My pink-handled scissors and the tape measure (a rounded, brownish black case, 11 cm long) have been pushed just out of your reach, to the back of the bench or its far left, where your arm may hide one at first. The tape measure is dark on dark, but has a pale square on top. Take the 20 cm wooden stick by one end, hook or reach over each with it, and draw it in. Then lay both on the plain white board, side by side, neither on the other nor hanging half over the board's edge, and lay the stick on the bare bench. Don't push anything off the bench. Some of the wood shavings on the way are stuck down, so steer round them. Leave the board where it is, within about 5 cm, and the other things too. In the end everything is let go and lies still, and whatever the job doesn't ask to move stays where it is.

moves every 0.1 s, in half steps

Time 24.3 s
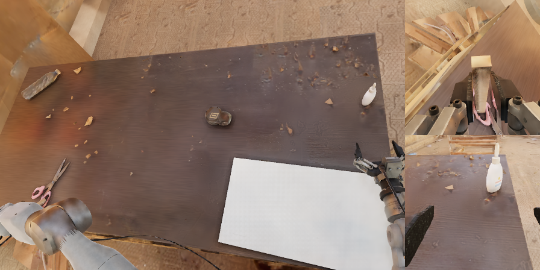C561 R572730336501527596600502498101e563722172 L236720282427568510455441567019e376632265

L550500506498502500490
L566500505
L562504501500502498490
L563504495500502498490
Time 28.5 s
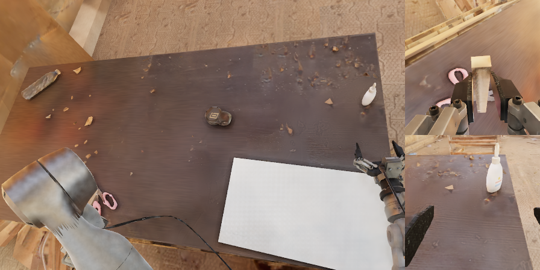C561 R572730336501527596600502498101e563722172 L316721277434572522434430528019e406586269

L499588614574440454490e349514377
L517582638577438446490e358540376
L534568651575440442490e375562383
L541546660571448444490e396576397
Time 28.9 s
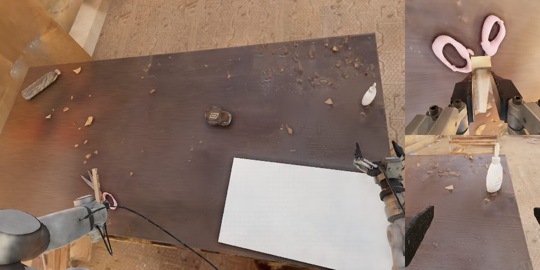C561 R572730336501527596600502498101e563722172 L321738302452580535414465462019e379594246

L542524648561456447490e420578417
L532506619546468458490e447566441
L518494578528482476490e471542467
L505494535513492491490e489518487
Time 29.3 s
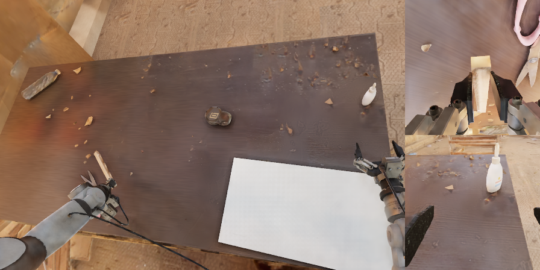C561 R572730336501527596600502498101e563722172 L327741322464579549419499441019e369605235

L499498510
L498498504
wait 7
L500532500
L500560500
